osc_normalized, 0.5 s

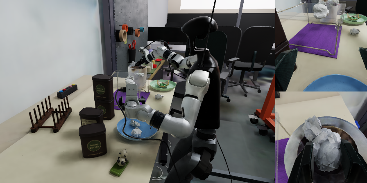R 434 -380 173, 85 -13 -52, -16 -99 -1, 31. L 286 108 140, 33 -93 -16, -94 -33 0, 85. Camera -10 859 506, 31 -87 -38, -94 -34 0

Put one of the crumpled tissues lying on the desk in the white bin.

[0.001, 0.004, 0.003, 0.001, 0.009, -0.004, -0.26, 0.000, 0.000, 0.000, 0.000, 0.000, 0.000, -0.98]
